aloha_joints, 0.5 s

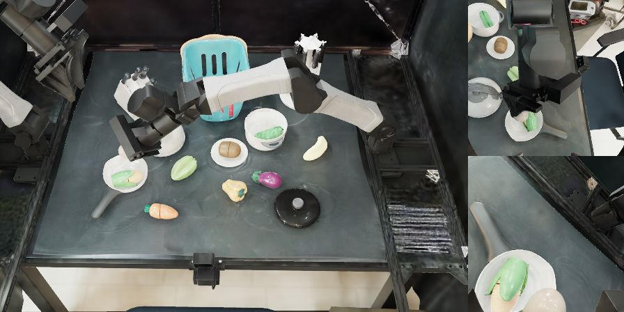R joints 4 146 136 -32 4 -34, -68 185 90, -5 74 -67, 76 46 46, 36. L joints -10 59 88 -76 5 -16, -78 272 310, -26 -64 -73, -96 10 25, 52. Camera -828 -54 1036, 62 -1 -79, -2 -100 0
[-0.182, 1.023, 1.538, -1.331, 0.095, -0.280, 0.70, 0.075, 2.553, 2.377, -0.555, 0.068, -0.599, 0.49]

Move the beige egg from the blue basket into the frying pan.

[-0.182, 1.023, 1.538, -1.331, 0.095, -0.280, 0.70, 0.076, 2.546, 2.367, -0.575, 0.073, -0.590, 0.40]
